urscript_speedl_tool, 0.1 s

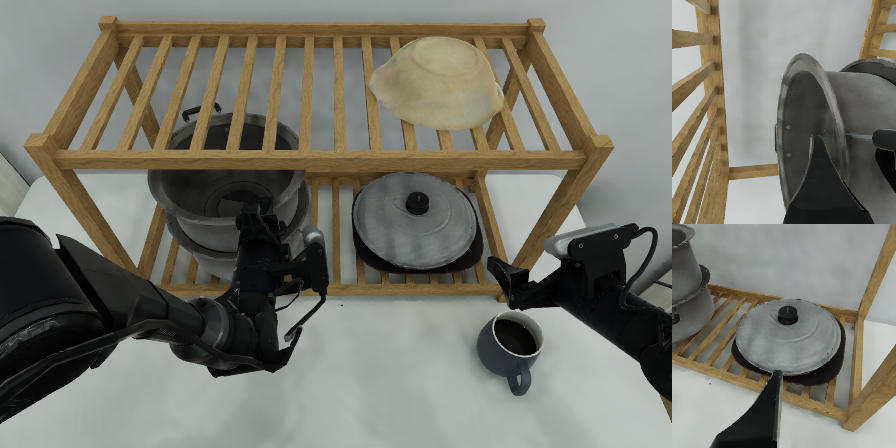R 263 506 335, -33 46 82, 93 2 37, 91. L -92 505 398, 1 21 98, 9 97 -21, 41. Camera 742, 1 79 61, 100 -1 0

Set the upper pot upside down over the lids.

speedl(in_tool([0.022, 0.101, -0.082, 0.08, 0.18, -0.06]), a=5) # right
rq_move(8) # right
speedl(in_tool([-0.002, 0.018, -0.003, -0.03, 0.01, -0.03]), a=5) # left
rq_move(255) # left
